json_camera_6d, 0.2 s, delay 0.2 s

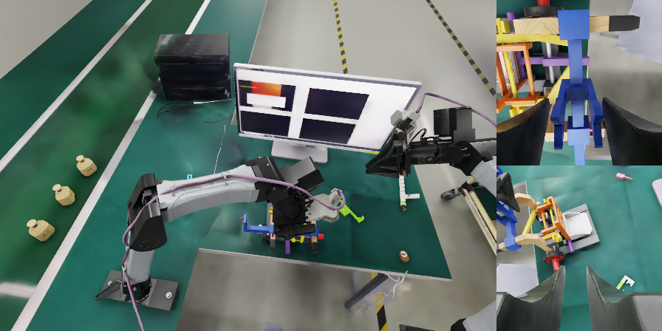R 326 3 739, -89 4 45, 34 -59 73, 21. L 111 168 751, 44 60 67, -10 77 -63, 53. Camera 869, 0 -61 -79
{"right": {"position": [0.326, 0.003, 0.739], "rotation": [-0.293, -0.808, -0.511, 0.339, -0.588, 0.735], "gripper": 0.021}, "left": {"position": [0.111, 0.168, 0.751], "rotation": [0.892, -0.207, -0.401, -0.102, 0.773, -0.626], "gripper": 0.053}}

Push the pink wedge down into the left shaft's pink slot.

{"right": {"position": [0.326, 0.003, 0.739], "rotation": [-0.292, -0.809, -0.511, 0.339, -0.587, 0.735], "gripper": 0.021}, "left": {"position": [0.106, 0.120, 0.696], "rotation": [0.867, -0.246, -0.433, -0.086, 0.783, -0.616], "gripper": 0.053}}
